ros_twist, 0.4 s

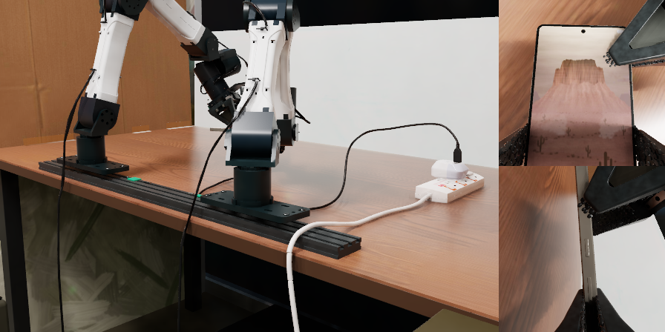R 380 77 89, 51 85 -12, 12 7 99, 9. L 376 149 95, 17 -56 -81, -88 -46 13, 78. Camera -659 -873 286, 71 68 -20, 69 -72 0

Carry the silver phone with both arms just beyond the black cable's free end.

right_twist: {linear: {x: -0.018, y: -0.126, z: 0.004}, angular: {x: -0.09, y: 0.01, z: -0.20}}
right_gripper: {position: 0.000}
left_twist: {linear: {x: -0.001, y: -0.128, z: 0.002}, angular: {x: -0.08, y: 0.01, z: -0.20}}
left_gripper: {position: 0.055}
